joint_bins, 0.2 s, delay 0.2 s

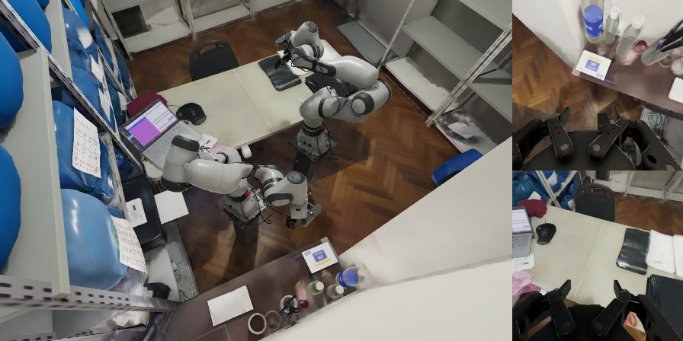R joints -1 -65 -10 -163 -6 126 -7, 344 -373 389, 47 1 -88, 2 -100 -1, 89. L joints -119 -47 -49 -162 -54 129 54, -371 230 220, -26 2 -97, 1 100 2, 89. Camera -511 654 1440, 35 -34 -87, -69 -72 0

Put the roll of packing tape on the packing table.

128 128 128 128 128 128 128 255 127 128 125 130 125 127 132 254
